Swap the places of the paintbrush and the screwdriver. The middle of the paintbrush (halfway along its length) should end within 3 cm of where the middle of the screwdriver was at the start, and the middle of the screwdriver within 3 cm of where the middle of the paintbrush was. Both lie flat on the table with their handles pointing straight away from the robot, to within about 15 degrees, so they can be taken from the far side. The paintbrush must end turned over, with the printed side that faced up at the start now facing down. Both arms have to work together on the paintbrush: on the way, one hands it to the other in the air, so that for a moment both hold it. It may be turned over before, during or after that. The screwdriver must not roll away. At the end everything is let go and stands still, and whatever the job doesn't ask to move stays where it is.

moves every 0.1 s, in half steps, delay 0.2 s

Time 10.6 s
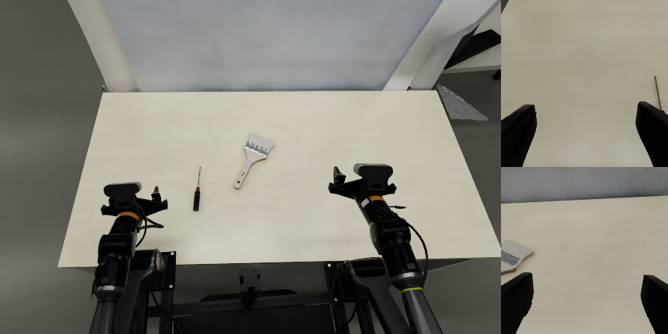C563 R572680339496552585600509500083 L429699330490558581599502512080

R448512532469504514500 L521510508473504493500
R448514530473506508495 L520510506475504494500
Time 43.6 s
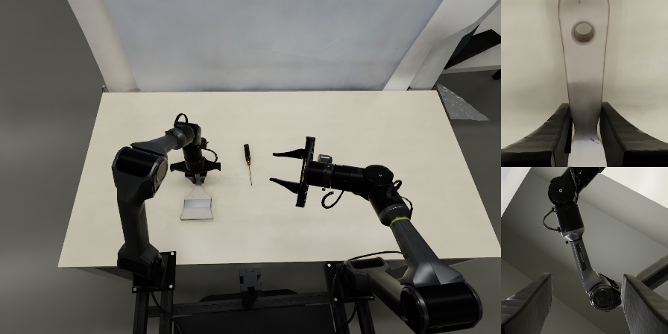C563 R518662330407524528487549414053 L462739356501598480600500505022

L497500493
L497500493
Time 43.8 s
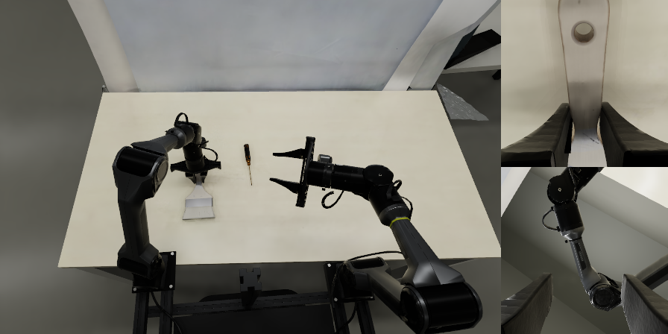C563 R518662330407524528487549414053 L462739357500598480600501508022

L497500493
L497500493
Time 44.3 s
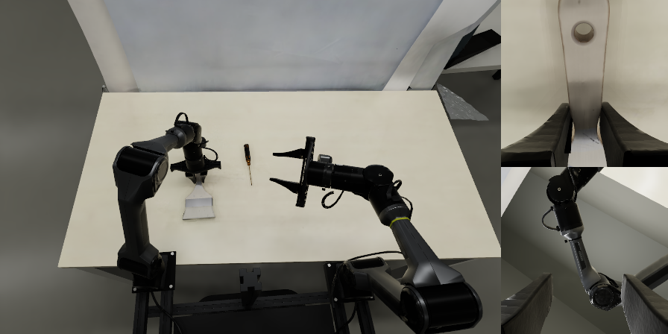C563 R518662330407524528487549414053 L462739357500598479600501508022

L500500496
hold
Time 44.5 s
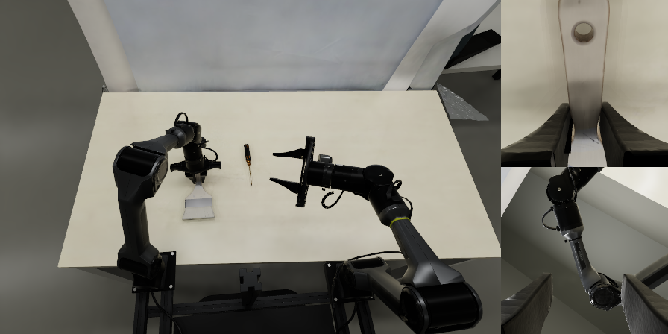C563 R518662330407524528487549414053 L462739356500598479600502508022

hold
L500500500500500500514
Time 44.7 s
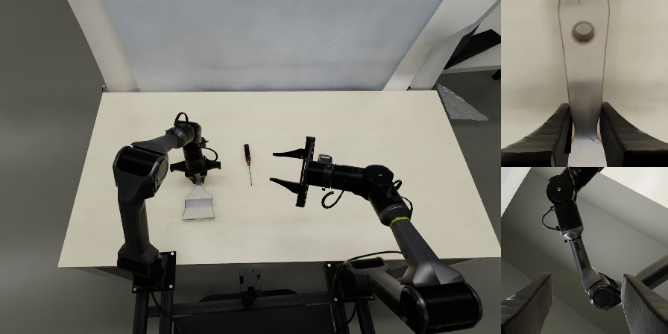C563 R518662330407524528487549414053 L462739356500598479600502508022

L501498502500500500505
L501494502500500500514
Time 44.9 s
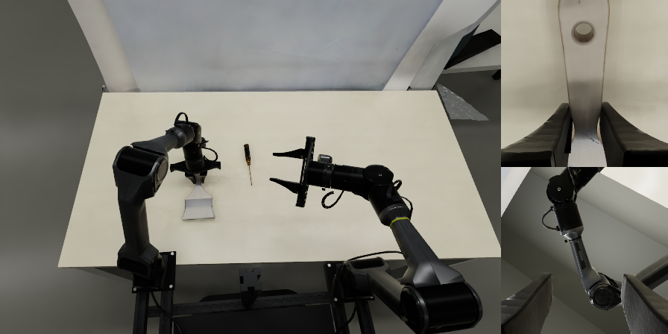C563 R518662330407524528487549414053 L462739356500598478600502508023

L502488505504500498509
L502466510508500499519
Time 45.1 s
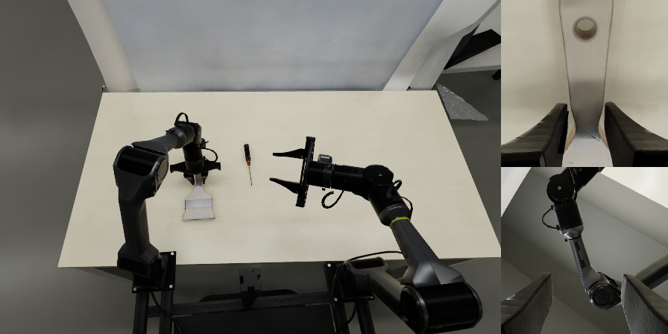C563 R518662330407524528487549414053 L461740355500597476600502508031

L504448514512500497514
L505408515521500493506
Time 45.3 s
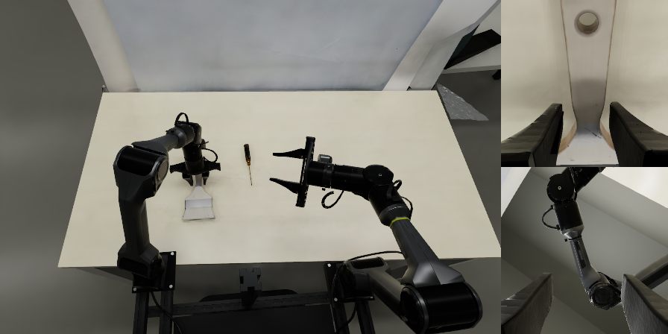C563 R518662330407524528487549414053 L461739354499597475600503508041

L506380517528500490500
L506390517536500488500
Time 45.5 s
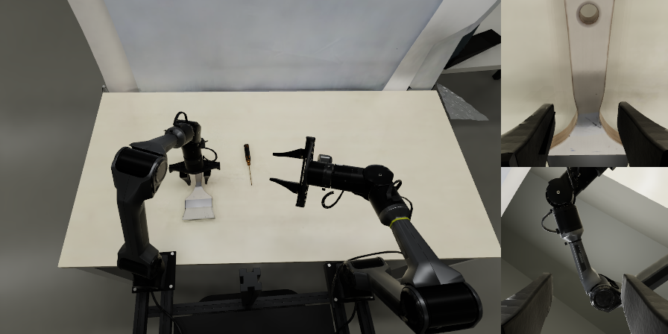C563 R518662330407524528487549414053 L461736354500597476600502508051

L503414516538500487500
L503452512528500490500
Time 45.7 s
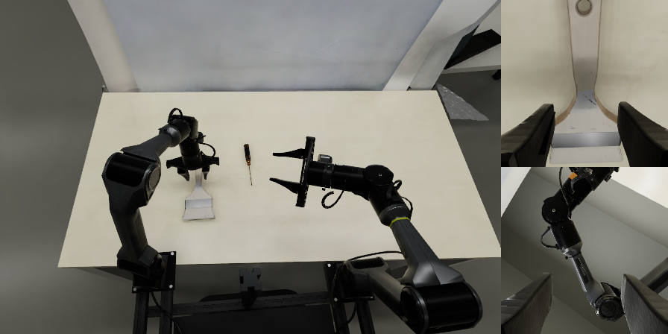C563 R518662330407524528487549414053 L462727355502599483600499508051

L504476514519500494500
L506486517515500495500
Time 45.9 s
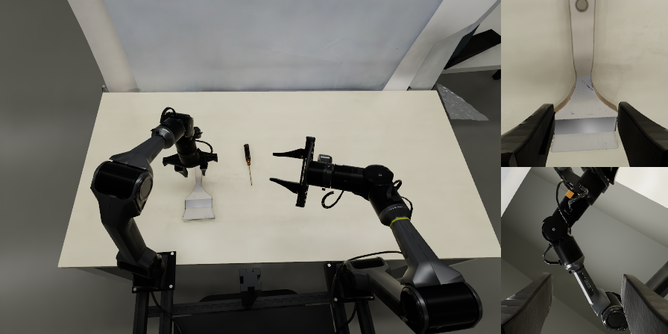C563 R518662330407524528487549414053 L461720354504599489600497508051

L506488517513502494500
L506488517511502495500
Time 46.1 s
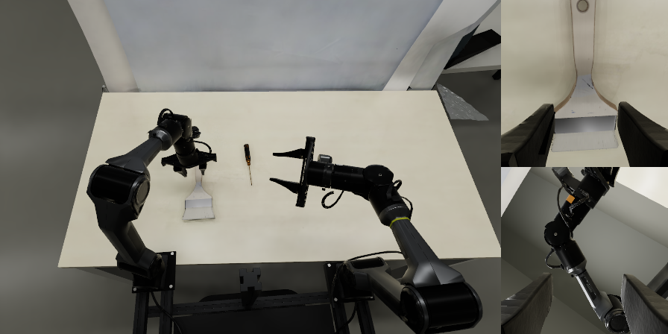C563 R518662330407524528487549414053 L461720354505600491600496509051

L506486517511502495500
L506488513509500496500
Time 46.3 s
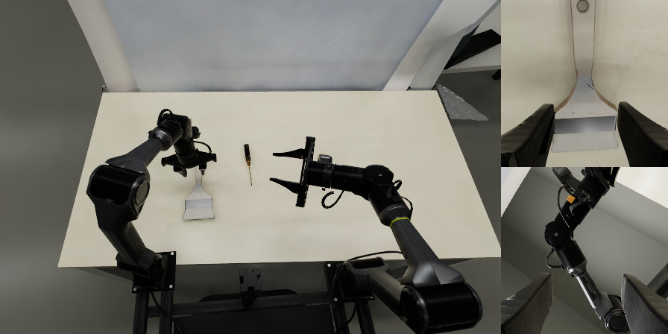C563 R518662330407524528487549414053 L461720354505600492600496509051

L505492511507500497500
L502496505
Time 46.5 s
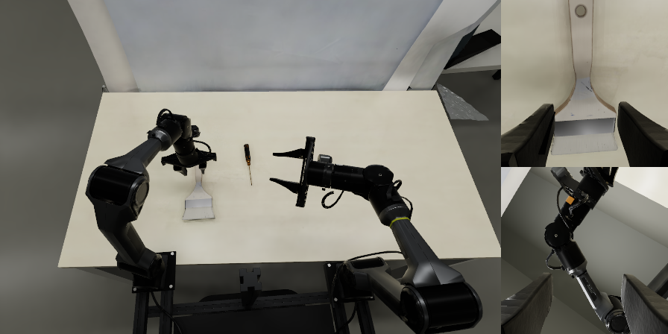C563 R518662330407524528487549414053 L461719355506600494600495508051

hold
hold
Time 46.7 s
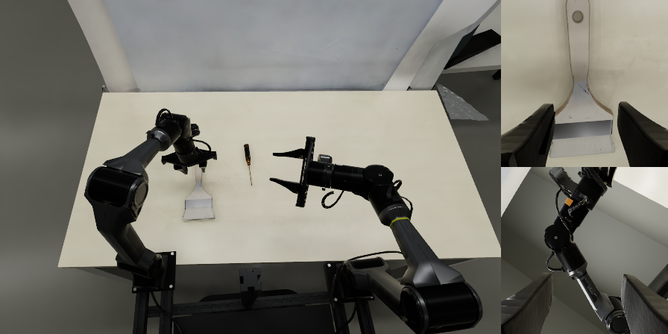C563 R518662330407524528487549414053 L462718356507600496599494508051

hold
hold
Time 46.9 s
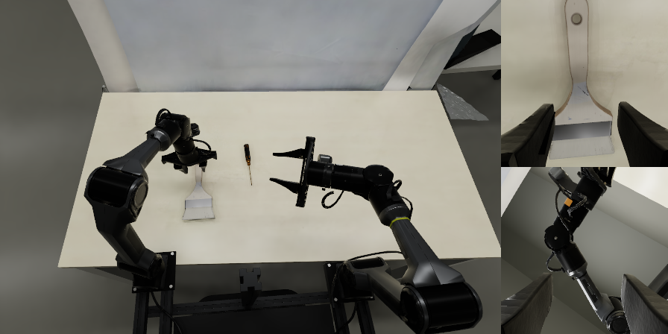C563 R518662330407524528487549414053 L462718356507600497599493508051

hold
hold
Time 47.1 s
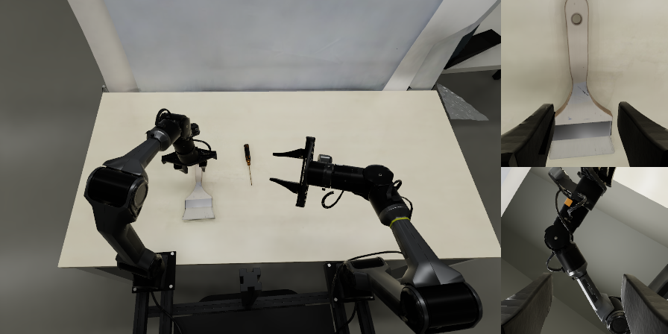C563 R518662330407524528487549414053 L462718356507600497599493508051

hold
hold
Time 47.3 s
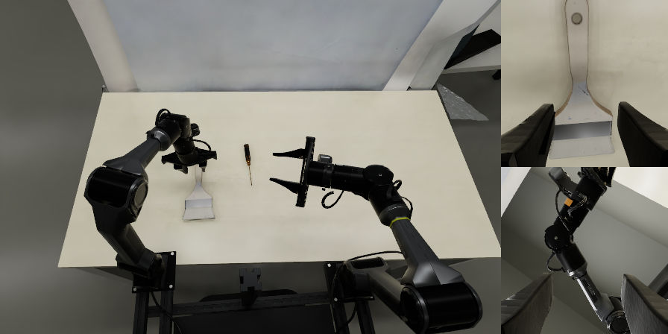C563 R518662330407524528487549414053 L462718356507600497599493508051

hold
hold
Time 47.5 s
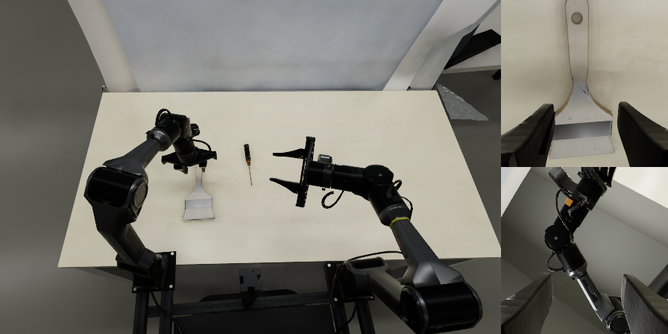C563 R518662330407524528487549414053 L462718356507600497599494508051

hold
hold
